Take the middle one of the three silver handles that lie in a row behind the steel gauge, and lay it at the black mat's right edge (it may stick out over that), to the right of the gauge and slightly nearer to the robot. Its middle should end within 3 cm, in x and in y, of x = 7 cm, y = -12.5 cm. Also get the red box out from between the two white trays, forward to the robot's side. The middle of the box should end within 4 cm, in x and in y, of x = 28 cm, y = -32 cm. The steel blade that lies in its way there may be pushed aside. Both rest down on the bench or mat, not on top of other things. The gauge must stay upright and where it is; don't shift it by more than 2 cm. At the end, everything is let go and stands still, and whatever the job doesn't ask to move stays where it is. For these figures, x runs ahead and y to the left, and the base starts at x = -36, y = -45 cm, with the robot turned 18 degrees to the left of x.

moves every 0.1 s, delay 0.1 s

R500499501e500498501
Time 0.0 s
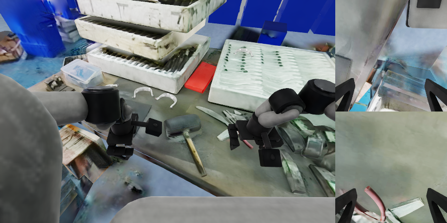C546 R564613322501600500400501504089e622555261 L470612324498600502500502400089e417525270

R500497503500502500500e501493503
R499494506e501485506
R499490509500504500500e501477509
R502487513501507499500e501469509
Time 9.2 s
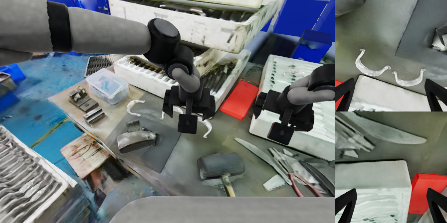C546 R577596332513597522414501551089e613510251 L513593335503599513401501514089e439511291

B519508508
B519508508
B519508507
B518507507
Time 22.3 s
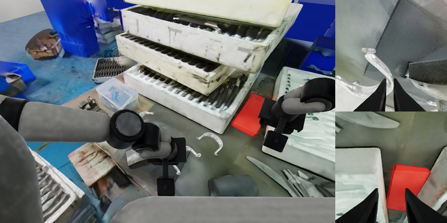C545 R580603332513597523414500551033e615512253 L503620315515595525401515503009e422526279

L495502494499495501492e498501496
L498502500
L500502500
hold
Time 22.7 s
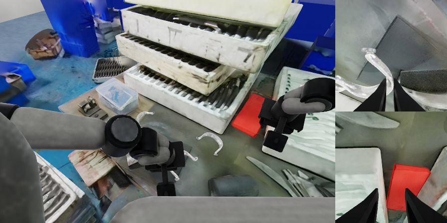C545 R580603332513597523414500551033e615512253 L502620312513596523401514496009e421525276

L500502501
L500502501
hold
hold
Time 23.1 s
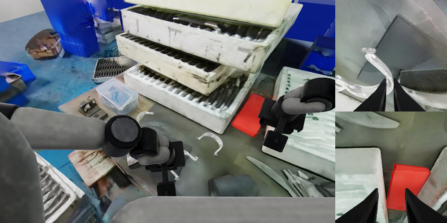C545 R580603332513597523414500551033e615512253 L501620312513596524401514496009e421525277

L500511500
L500519500
L501522500
L502517501
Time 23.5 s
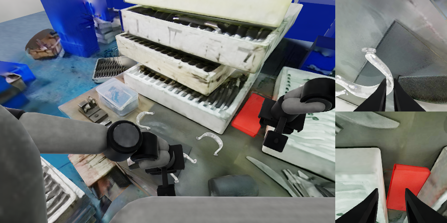C545 R580603332513597523414500551033e615512253 L501624311512596524401513495009e421528278

L503513501
L503511501
L502508501e505500506
L503506501e505499506
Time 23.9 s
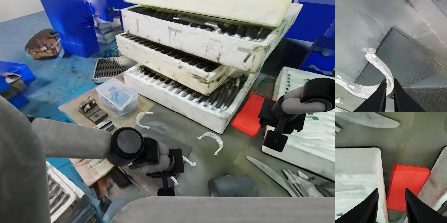C545 R580603332513597523414500551033e615512253 L501629311512597523401513495009e422531279

L503504503
L502505504
L502506503
L502507502
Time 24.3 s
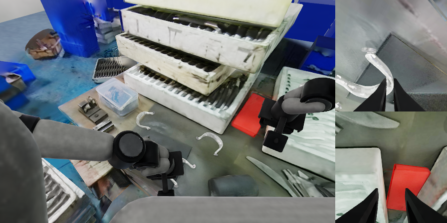C545 R580603332513597523414500551033e615512253 L501631311512596523401513495009e423531281

L502505501
L500504502500501499522
L500504502500500499522
L500503501500500500518
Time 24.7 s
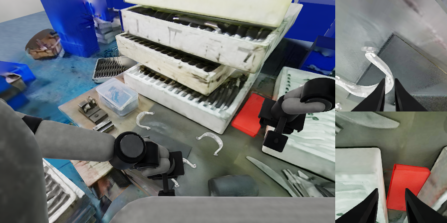C545 R580603332513597523414500551033e615512253 L501632311513596524401514495027e423532281

hold
hold
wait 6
L499493502e499494498
L497474505e498478492
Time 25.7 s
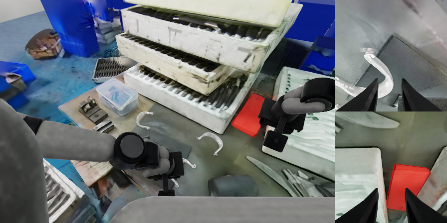C545 R580603332513597523414500551033e615512253 L502632311513596524401514495029e423530281

L496452505e497461484
L499438503e497453476
L500441500e498457474
L499460497e499472479
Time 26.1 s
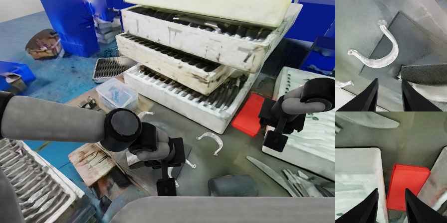C545 R580603332513596523414500551033e615512253 L502614312514596523401515496029e423519276

L498483498e499488489
L498497498
L499501497
L498501497
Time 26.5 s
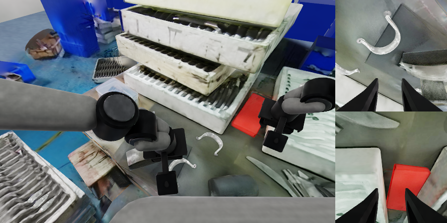C545 R580603332513596523414500551033e615512253 L502606312513596525401515496029e423512272

L499501497
L499501497
L500501498
hold
hold
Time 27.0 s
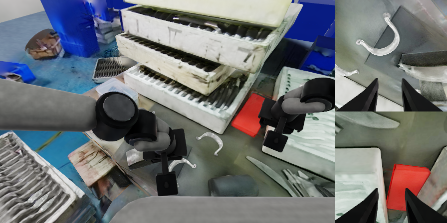C545 R580603332513596523414500551033e615512254 L502606312513596524401514495029e423512272

hold
R502502504e500503503
R507503514501499498500e500506509
R511505527503498497500e500510516
R515507540505497496500e500515524
R517509548505496496500e498520529
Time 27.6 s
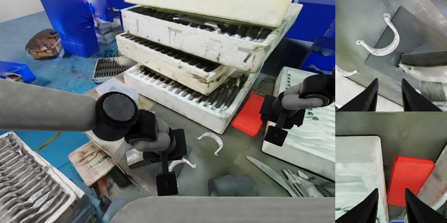C545 R584603340516595525414501551033e615515258 L502606312513596524401514495029e423512272

R518511553505496497500e497524533
R516513556505497497500e494527535
R515516554504498498500e491530536
R512519550503499499500e489532535
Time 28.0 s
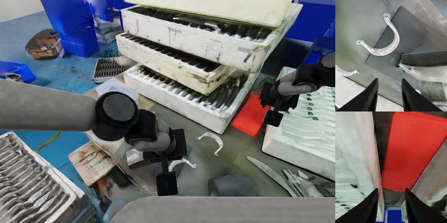C545 R594606362521592533413502548033e614523270 L502606312513596524401514495029e423512272

R511522545e487533533
R509527536500501501500e485532530
R505529527499502502500e484530526
R502529519498502503500e485527522
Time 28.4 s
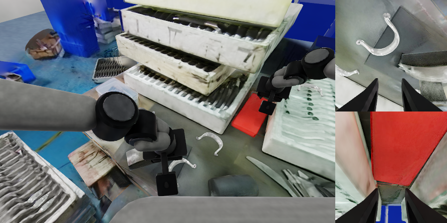C545 R601613379523591536413502550033e609534282 L502606312513596524401514495029e423512272

R500527513497502503500e486523518
R499523507497501502500e489518513
R496516503e493512507
R496508501e497506503
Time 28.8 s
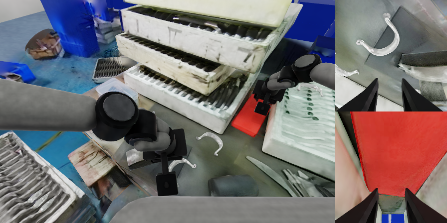C545 R603622384521592532415501553033e604541289 L502606312513596524401514495029e423512272

R498503501
hold
hold
hold
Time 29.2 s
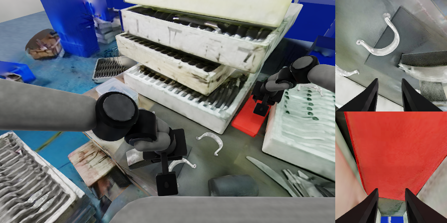C545 R602623384521592532415501552033e604542289 L502606312513596524401514495029e423512272

hold
hold
R500502499
R501502499
hold
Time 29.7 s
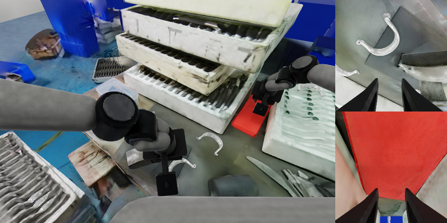C545 R602623385520592532415501552033e603542289 L502606312513596524401514495029e423512272

hold
hold
R500507500
R500513500
R500517500
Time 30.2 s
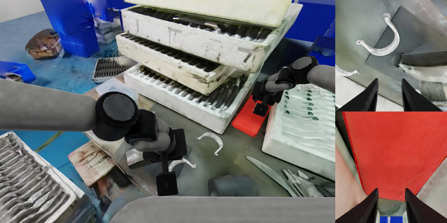C545 R602624385521592532414501552033e603543289 L502606312513596524401514495029e423512272

R498514499
R497510499500501501500
R496512496
R493511490
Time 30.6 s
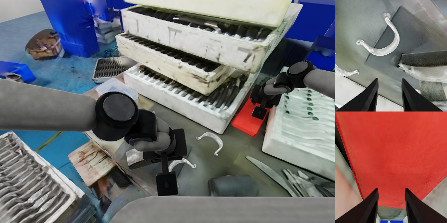C545 R603627385521592533415500552033e603545290 L502606312513596524401514495029e423512272

R492510484497500501500
R494509485496500501500
R497509485497500500500
R495509481497500500500
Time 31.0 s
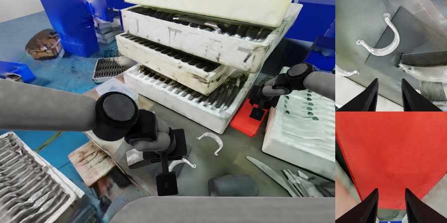C545 R600627383518592533415498553033e604544288 L502606312513596524401514495029e423512272

R497509484497501500500
R498509484496501500500
R495508482496500500500
R498509484496500499500
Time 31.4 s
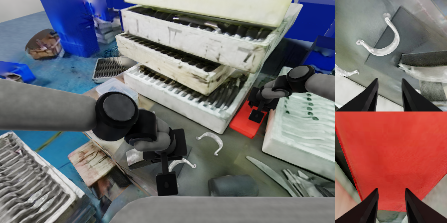C545 R597627379517593532415497552034e606543286 L502606312513596524401514495029e423512272

R498509484497501499500
R496508482497501500500
R497509484496500500500
R498509484496500499500
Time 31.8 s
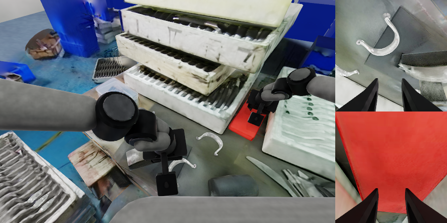C545 R595627376517593532415497552034e608542283 L502606312513596524401514495029e423512272

R495508481496500500500
R497508483496500500500
R498508483496501499500
R495508481496501499500
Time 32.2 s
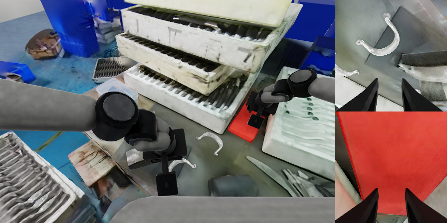C545 R593627372516594530415498552034e609541282 L502606312513596524401514495029e423512272

R497508483497500500500
R497509484497500500500
R496509482497501500500
R493508479496501501500
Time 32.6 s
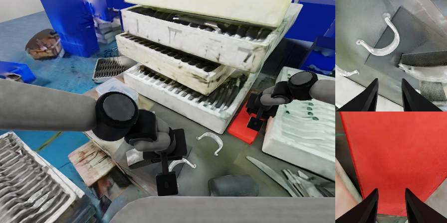C545 R592627369516594530415498552034e611539280 L502606312513596524401514495029e423512272

R493508478495500500500
R495508479496500500500
R495508480496500500500
R495508479496501500500
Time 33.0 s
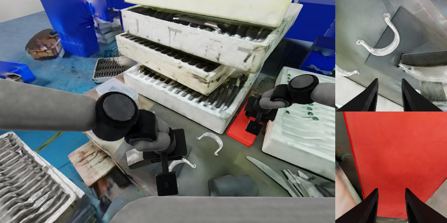C545 R588627364514595528415498552034e612538278 L502606312513596524401514495029e423512272

R495508479496501500500
R495508479496500500500
R495508480496501500500
R495508480496501500500
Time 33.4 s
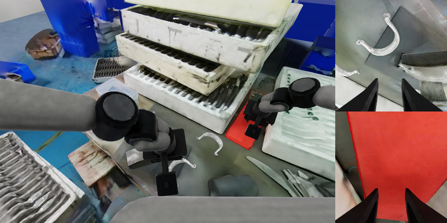C545 R586628359514595527415498552034e613536276 L502606312513596524401514495029e423512272

R495508480496500500500
R495508480496500500500
R495508479496501500500
R495508479495501500500
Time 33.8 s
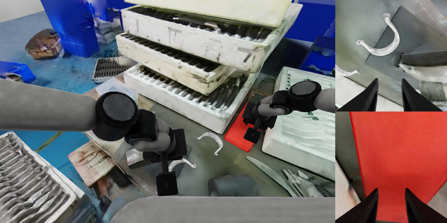C545 R583628355513596526415497552034e614535274 L502606312513596524401514495029e423512272

R495508480495500500500
R496508480496500500500
R495508480496501500500
R495508480496501500500
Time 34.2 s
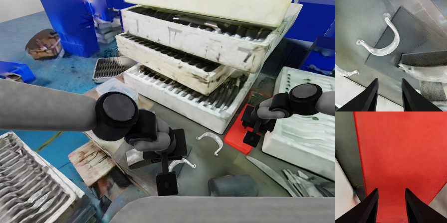C545 R581628351512596524415497552034e614534272 L502606312513596524401514495029e423512272

R495507480496501500500
R496507480496500500500
R496507481496500500500
R496507481496501500500
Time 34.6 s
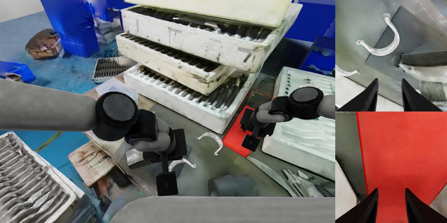C545 R579628347511597523415497552034e615532271 L502606312513596524401514495029e423512272

R496507481496501500500
R496507481496501500500
R496507481496501500500
R496507480495500499500
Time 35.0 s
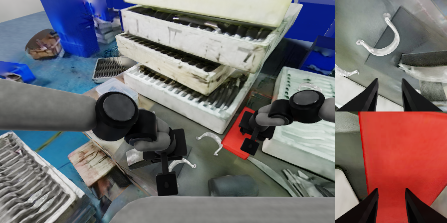C545 R576628343510597522415497552034e615532269 L502606312513596524401514495029e423512272

R496507480495500499500
R495507481496501500500
R496507481496501500500
R496507480496501500500
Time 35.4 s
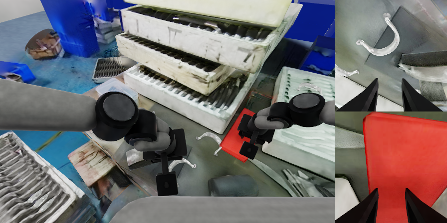C545 R574628339510597520415498552034e616531268 L502606312513596524401514495029e423512272

R496507480496501500500
R496507480496500500500
R496507481496500500500
R496507481496501500500
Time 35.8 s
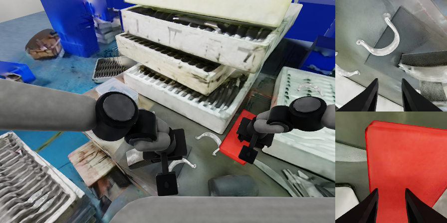C545 R572628336509598519415497552034e616530267 L502606312513596524401514495029e423512272

R495507480496501500500
R495507480495500500500
R496507480495500500500
R498507484496501500500
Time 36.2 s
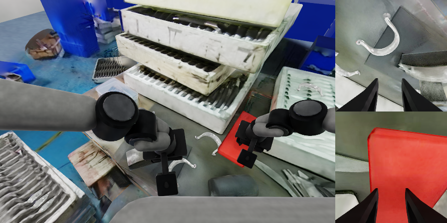C545 R570628332508598518415498552034e616529266 L502606312513596524401514495029e423512272

R498507484496501500500
R498507484496501500500
R497507483496501500500
R499501486497501499500
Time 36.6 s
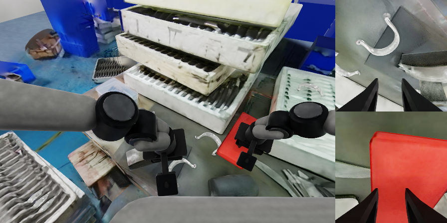C545 R569628330507598517415497552034e616529265 L502606312513596524401514495029e423512272

R500495488497500499500
R502489492
R503486498
R503489499
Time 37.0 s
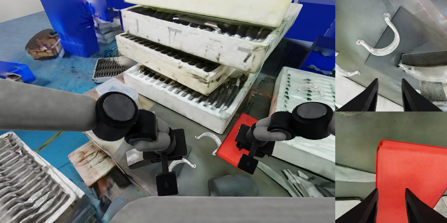C545 R568626326507599515415499552034e617527264 L502606312513596524401514495029e423512272

R502495498
R502499498
R502500497
R502500498
